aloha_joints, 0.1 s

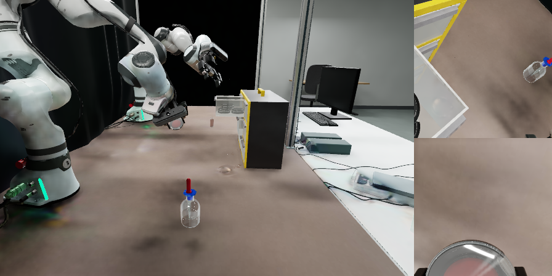R joints -2 -17 24 -156 77 141 31, 392 -276 202, 15 63 -76, -92 -19 -35, 62. L joints 6 38 -61 -100 0 165 3, 541 -78 357, 18 -78 -60, -67 -54 50, 80. Camera 557 -1227 462, -3 95 -32, 100 4 1
[0.097, 0.660, -1.059, -1.751, 0.006, 2.880, 0.051, 0.91, -0.034, -0.288, 0.414, -2.716, 1.342, 2.454, 0.541, 0.70]

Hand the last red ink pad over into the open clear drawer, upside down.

[0.205, 0.752, -1.195, -1.855, -0.052, 3.017, 0.153, 0.91, -0.023, -0.272, 0.355, -2.708, 1.522, 2.352, 0.367, 0.24]
